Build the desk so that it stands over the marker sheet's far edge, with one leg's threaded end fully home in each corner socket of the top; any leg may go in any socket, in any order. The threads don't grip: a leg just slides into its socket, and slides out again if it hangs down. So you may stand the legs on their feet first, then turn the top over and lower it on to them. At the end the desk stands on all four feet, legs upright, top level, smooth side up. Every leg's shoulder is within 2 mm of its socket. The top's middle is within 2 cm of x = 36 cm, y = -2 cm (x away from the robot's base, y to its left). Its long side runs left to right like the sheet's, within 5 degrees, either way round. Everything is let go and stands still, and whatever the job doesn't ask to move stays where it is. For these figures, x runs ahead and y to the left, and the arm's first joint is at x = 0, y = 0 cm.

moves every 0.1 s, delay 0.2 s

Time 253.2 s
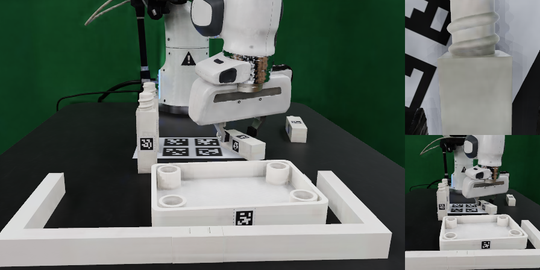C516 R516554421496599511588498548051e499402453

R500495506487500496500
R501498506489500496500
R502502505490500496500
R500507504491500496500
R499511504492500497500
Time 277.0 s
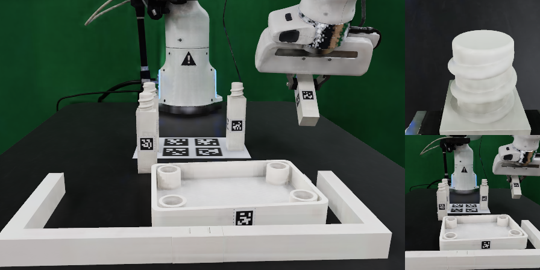C516 R546529429498582558600503500030e512397467

R470518451528496503490
R470525453528496503490
R469529454529495502490e525572428
R467531454529495502490e520579429
R465529452529495502490
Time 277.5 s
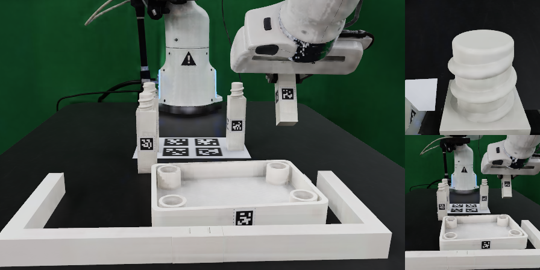C516 R532526413497554584600500504030e513411448

R463526451528494503490
R468529454526495503490
R474533458524495504490
R486535473516495504490
R496535486509495504490
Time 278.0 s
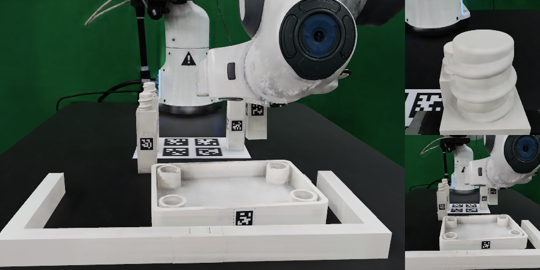C516 R518529399495524597600498505030e514431431

R503533496504495503490
R506526501502495503490
R505521500501495503490
R503519499501496503490
R503519499500496503490
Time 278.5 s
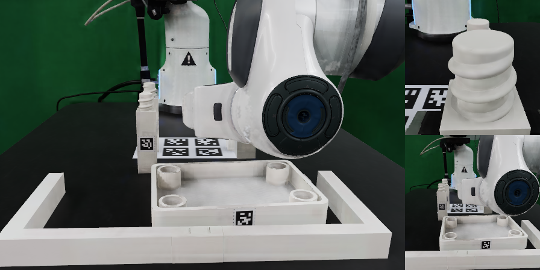C516 R517534398494519598600498506030e513442425

R502520499501496503490
R502520500501496503490
R502520500501496503490
R502520500501496503490
R502520500501496503490
R503519500501497503490
R503516500500497503490
R501510500
R500504499
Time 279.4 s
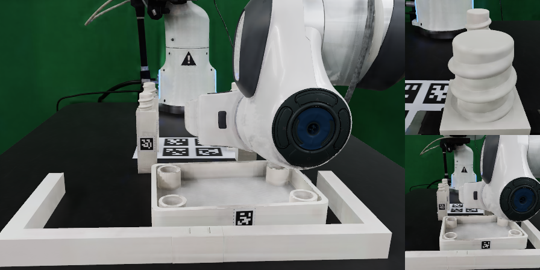C516 R518538398491518598600499510030e514445424

R499499498
R498499499
R498499499
R498499500
R500498501
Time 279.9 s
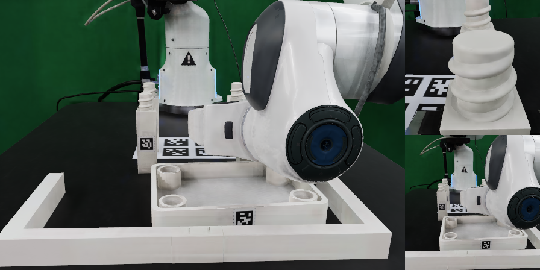C516 R518539397489518598599501511030e515447424

R501498501
R501498502
R501498502
R501498502
R501498502
R502498503
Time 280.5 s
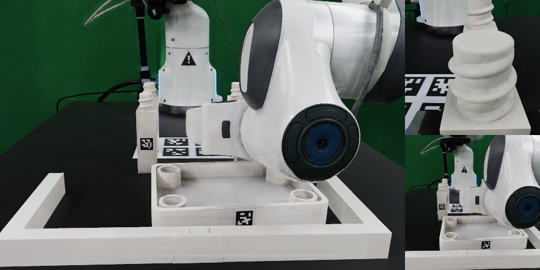C516 R517539397489518598599501511030e515447424

R502497504
R502497504
R503497504
R503498503
R503498503
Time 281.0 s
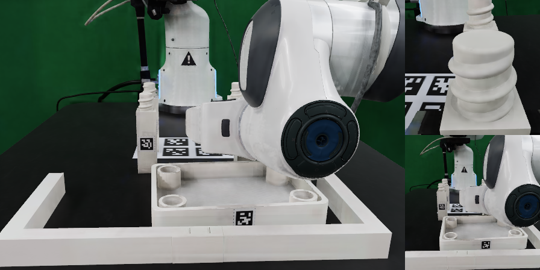C516 R517539397490519598599501510030e515446424

R503498503
R502498503
R502498502
hold
hold
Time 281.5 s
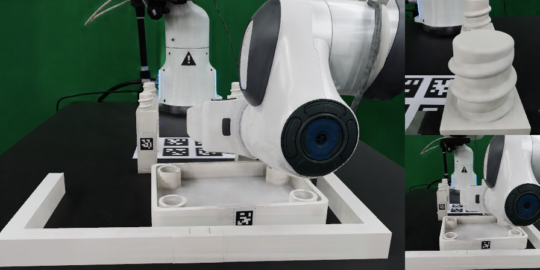C516 R518539398490518598600501510030e515445425

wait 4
R499502499
R498502499
R498502499
R498502499
R498502499
R498502499
R498502499
R498502499
R498502499
R498502499
R499502500
R499502500
hold
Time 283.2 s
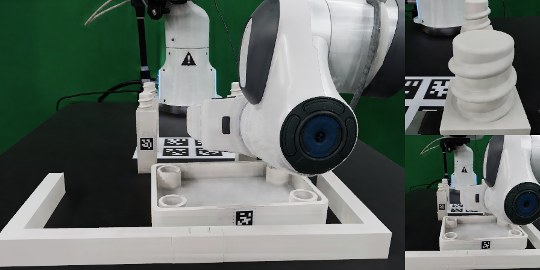C516 R518538398491519598600501509030e515445425

hold
hold
hold
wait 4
R500500499500500499523
R500500499500500499523
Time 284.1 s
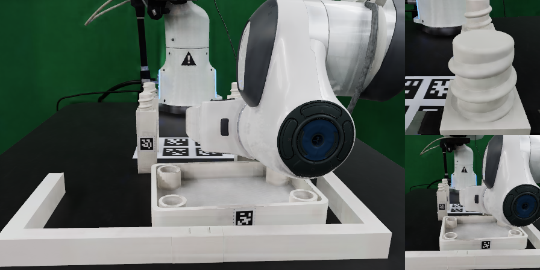C516 R517539398491518598600501509030e515445424

R500500499500500499515
hold
hold
hold
hold
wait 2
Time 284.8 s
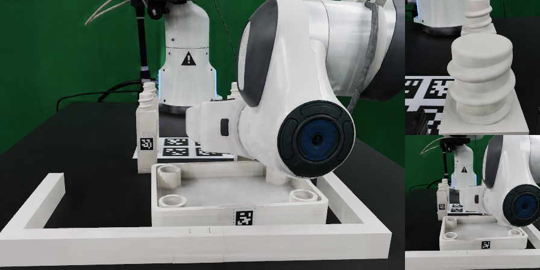C516 R517539398491518598600501509051e515445424

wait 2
R502495483497500500500
R503490468493499500500
R500489462486498499500
R497489464480498499500
R492492476476497499500
